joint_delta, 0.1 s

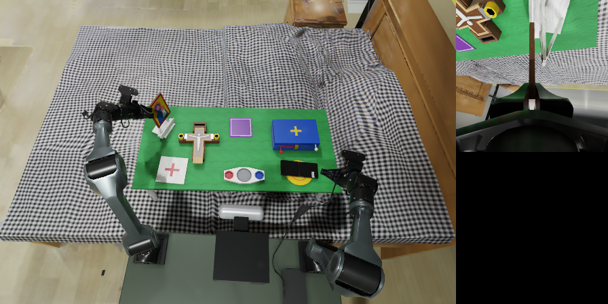R joints -20 67 -41 4 40 -6, 266 -381 459, 50 -14 -85, 27 96 0, 0. L joints 23 119 -95 -48 53 64, 514 367 461, 61 -40 -68, 38 90 -20, 8. Camera -138 21 1347, 47 1 -88, 5 -100 2

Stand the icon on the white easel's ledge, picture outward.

L501522496467559504492
